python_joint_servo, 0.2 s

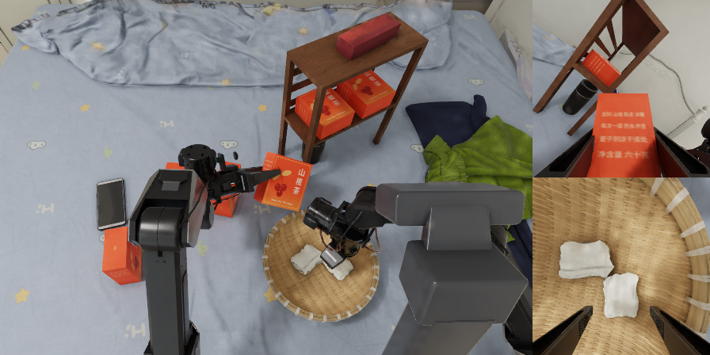R joints 53 132 -101 49 -18 15, 274 -18 71, 1 -6 -100, 60 -80 6, 62. L joints -3 113 -51 -60 -63 -23, 436 149 212, 35 -93 -14, -64 -35 69, 49. Camera 0 194 876, 53 -4 -85, -4 -100 2
right.servo_j([0.931, 2.306, -1.770, 0.858, -0.320, 0.265])
right.gripper.move(0.062)
left.servo_j([-0.061, 1.966, -0.885, -1.051, -1.099, -0.405])
left.gripper.move(0.049)

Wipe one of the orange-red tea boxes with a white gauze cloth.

right.servo_j([0.930, 2.311, -1.754, 0.835, -0.326, 0.266])
left.gripper.move(0.006)
